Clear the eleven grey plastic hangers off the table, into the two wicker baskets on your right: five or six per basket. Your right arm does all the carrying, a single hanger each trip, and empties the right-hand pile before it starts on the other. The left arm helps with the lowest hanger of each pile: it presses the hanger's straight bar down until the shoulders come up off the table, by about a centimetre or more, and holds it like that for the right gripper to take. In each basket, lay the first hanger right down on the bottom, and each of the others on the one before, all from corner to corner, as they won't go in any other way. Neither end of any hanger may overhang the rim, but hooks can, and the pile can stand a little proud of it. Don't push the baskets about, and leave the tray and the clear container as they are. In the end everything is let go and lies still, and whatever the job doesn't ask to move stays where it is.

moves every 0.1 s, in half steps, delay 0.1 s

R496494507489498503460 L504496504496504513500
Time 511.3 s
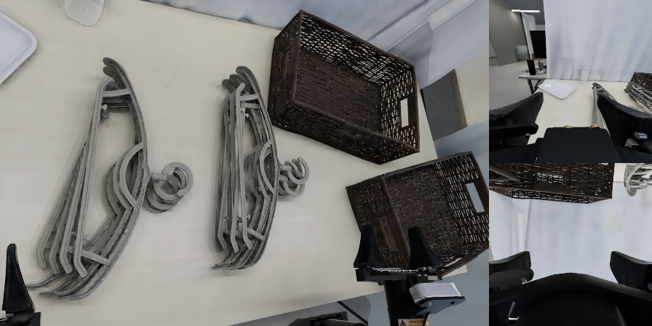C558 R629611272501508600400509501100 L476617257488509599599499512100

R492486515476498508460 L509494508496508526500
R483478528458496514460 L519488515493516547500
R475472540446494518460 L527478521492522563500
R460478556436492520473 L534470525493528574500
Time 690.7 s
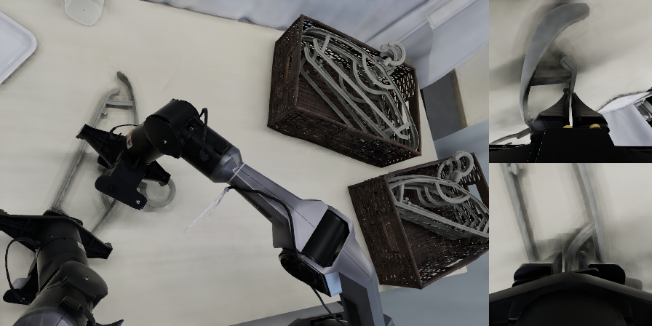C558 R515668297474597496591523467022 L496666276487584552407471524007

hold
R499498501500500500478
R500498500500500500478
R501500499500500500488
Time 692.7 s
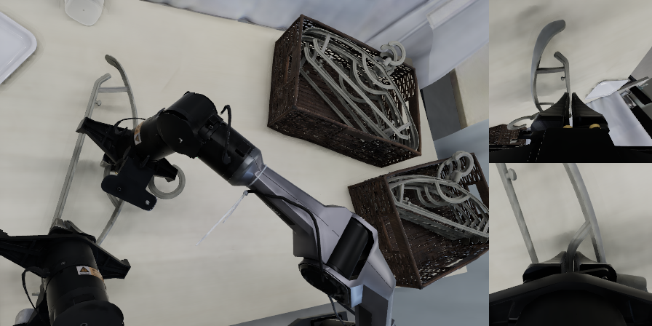C558 R514654296470595500591529472011 L499643268483581556407468518007

R502492510497510503490 L500466506507496501500
R502492510497510503490 L500472508507498501500
R502494510497512503490 L500474508507500501500
R500494508497510503490 L500474508507498498500
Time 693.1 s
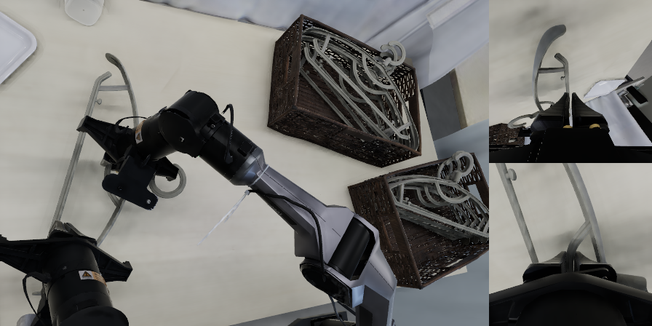C558 R514653296470595500591529472011 L499641267482581556407467517007

R499494504497508503490 L500474508507498498500
R499496501 L500478508506500500500
R499496499 L500486506
R499496499 L500492503
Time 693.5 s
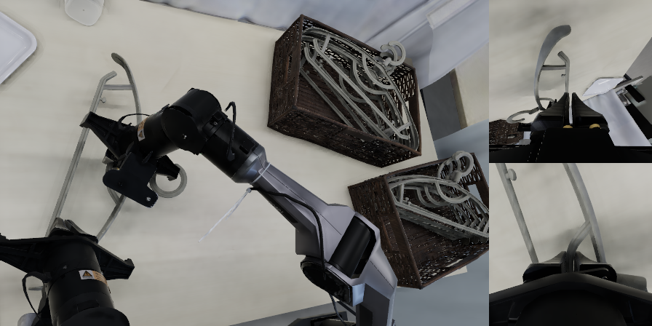C558 R514653297469595500590529468011 L499638268482580558407468515007

hold
hold
hold
hold
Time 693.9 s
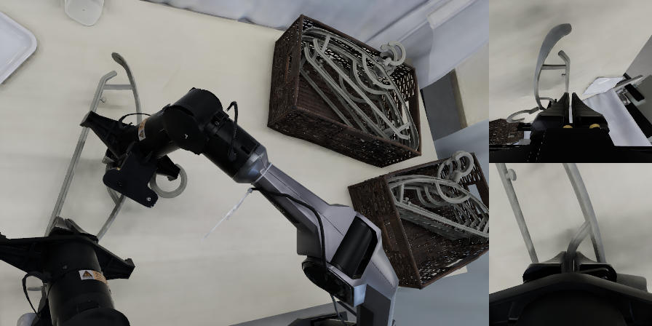C558 R514653297469595500590529468011 L499638268482579558407468515007

hold
hold
hold
R515488522500512500490 L511480491505504491540
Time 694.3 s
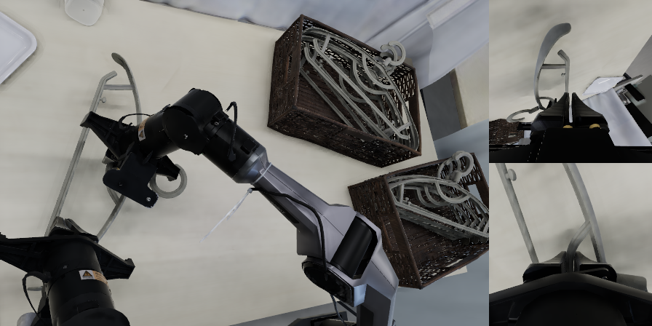C558 R514653297469595500590530467011 L499638268482579558407468516007

R533478544500526500490 L525460482513508482540
R562458577499548501490 L536432460518516465540
R586446602500564503490 L541416443520520454540
R609438615500574503490 L534414426515524441540
